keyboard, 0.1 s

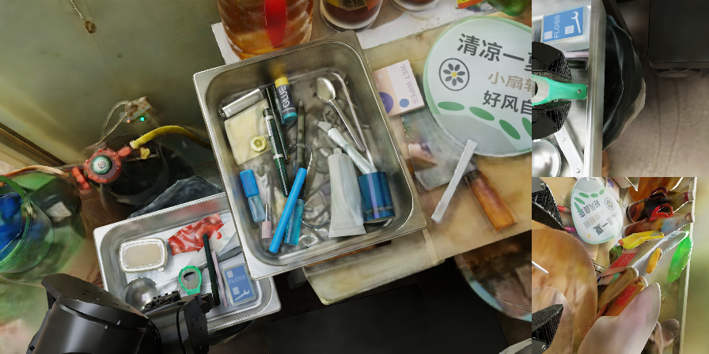R 682 479 273, -50 58 65, 80 2 60, 92. L -132 1021 44, 5 98 20, -96 10 -25, 25. Camera 757, 1 96 28, 100 -1 0

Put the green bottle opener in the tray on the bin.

L> a1 r1 x25
